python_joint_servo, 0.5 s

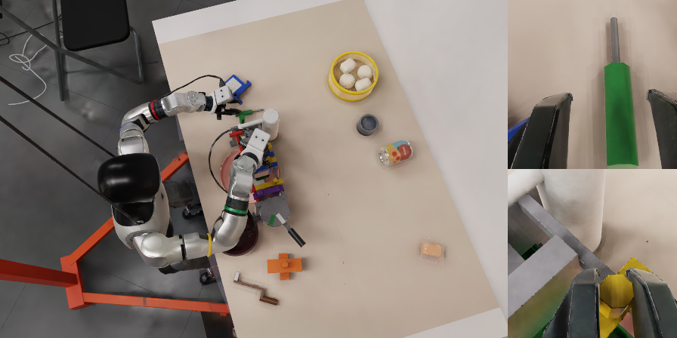R joints -91 -16 44 20 88 60 -25, 366 115 169, 52 58 -63, 75 -66 0, 12. L joints -1 50 19 -10 -45 43 -8, 328 307 57, 85 -4 -53, -6 -100 -1, 32. Camera 224 -340 1413, 7 29 -95, 97 -24 0
right.servo_j([-1.582, -0.286, 0.772, 0.351, 1.531, 1.041, -0.444])
right.gripper.move(0.012)
left.servo_j([-0.016, 0.872, 0.324, -0.181, -0.784, 0.749, -0.134])
left.gripper.move(0.032)

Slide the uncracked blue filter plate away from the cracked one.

right.servo_j([-1.652, -0.302, 0.726, 0.375, 1.593, 1.107, -0.468])
right.gripper.move(0.023)
